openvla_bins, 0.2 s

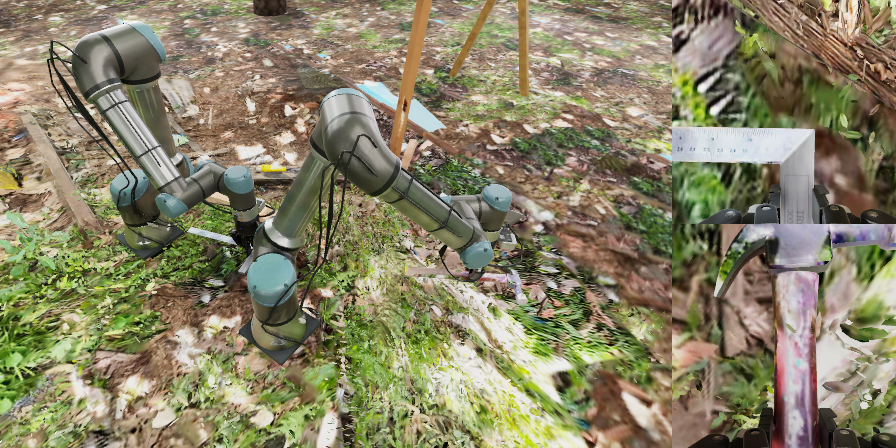R 413 155 1263, -1 74 67, -13 67 -73, 35. L -268 97 1331, 0 74 68, 94 23 -25, 25. Camera 1040, 0 -74 -67

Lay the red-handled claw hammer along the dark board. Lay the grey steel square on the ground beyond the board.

128 128 128 128 128 128 0 128 127 127 128 128 128 0
